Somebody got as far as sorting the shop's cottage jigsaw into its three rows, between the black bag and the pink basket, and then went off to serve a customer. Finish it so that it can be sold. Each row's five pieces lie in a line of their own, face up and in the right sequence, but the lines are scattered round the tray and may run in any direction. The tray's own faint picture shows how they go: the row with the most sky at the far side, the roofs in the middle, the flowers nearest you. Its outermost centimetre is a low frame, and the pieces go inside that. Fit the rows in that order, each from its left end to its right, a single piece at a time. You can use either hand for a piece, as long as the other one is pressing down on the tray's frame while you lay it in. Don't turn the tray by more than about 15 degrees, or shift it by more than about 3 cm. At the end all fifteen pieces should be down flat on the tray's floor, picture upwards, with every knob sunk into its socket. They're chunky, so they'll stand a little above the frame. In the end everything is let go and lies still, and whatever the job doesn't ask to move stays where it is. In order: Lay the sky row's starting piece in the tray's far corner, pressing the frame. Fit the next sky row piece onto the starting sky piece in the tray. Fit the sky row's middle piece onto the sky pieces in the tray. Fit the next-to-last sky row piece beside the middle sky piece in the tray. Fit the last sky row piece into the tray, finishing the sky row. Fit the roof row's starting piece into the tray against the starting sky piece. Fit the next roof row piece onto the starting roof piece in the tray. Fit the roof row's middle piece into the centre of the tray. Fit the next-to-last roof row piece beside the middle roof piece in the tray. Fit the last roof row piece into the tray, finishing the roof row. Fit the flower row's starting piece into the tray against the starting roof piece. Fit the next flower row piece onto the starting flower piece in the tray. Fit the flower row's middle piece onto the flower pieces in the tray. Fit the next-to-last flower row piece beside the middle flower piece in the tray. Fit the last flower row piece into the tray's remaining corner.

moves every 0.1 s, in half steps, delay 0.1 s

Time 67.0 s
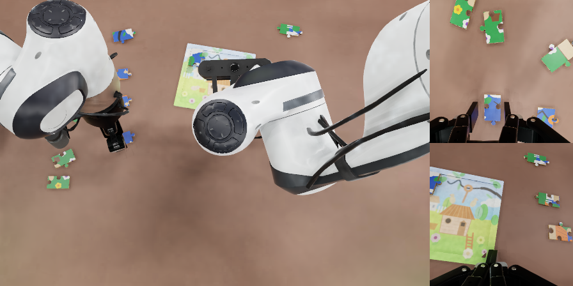C571 R517715342516589544599484496000e580570282 L454713326503600493465508593039e396559278

L504498502
L504498502
L504498502
L504498502
L504498502
L504500502
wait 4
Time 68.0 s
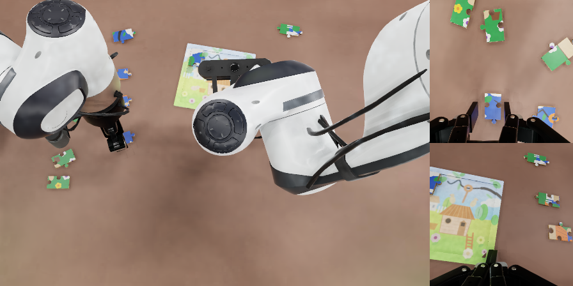C571 R517715342516589544599484496000e580570282 L454713326503600493465508593039e396559278

L501506503
L501512503
L501516503
L501518503
L501520503
